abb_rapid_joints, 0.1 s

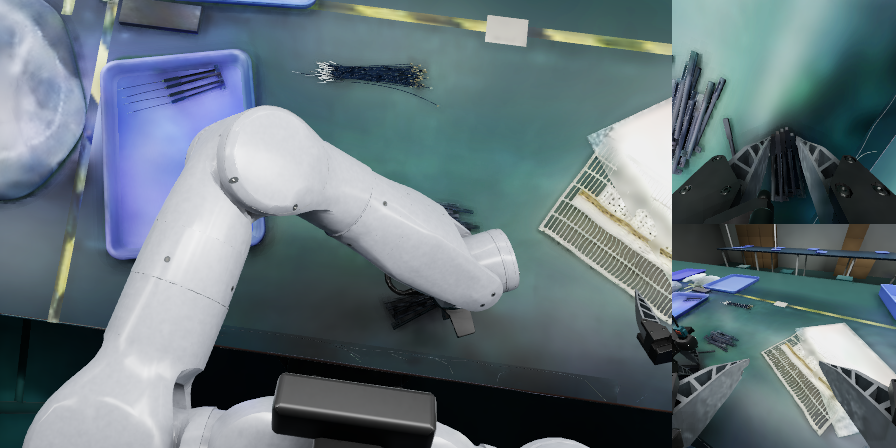R joints 6 51 -33 -120 51 5 33, 254 -402 184, 78 29 -55, 35 -94 1, 81. L joints 4 -102 36 -89 -139 41 41, 227 -126 13, 0 0 -100, -91 -40 0, 30. Camera 91 16 1081, 21 3 -98, 13 -99 0
T_ROB_R: MoveAbsJ [5.8,50.5,-32.6,-120.4,51.3,5.5,33.2], vmax, fine, tool0;
T_ROB_R: g_MoveTo 80.8;
T_ROB_L: MoveAbsJ [4.1,-101.6,35.8,-89.1,-138.7,41.1,40.7], vmax, fine, tool0;
T_ROB_L: g_MoveTo 29.7;

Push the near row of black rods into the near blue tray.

T_ROB_L: MoveAbsJ [3.1,-101.4,35.3,-89.9,-139.6,41.2,41.1], vmax, fine, tool0;
T_ROB_L: g_MoveTo 26.7;
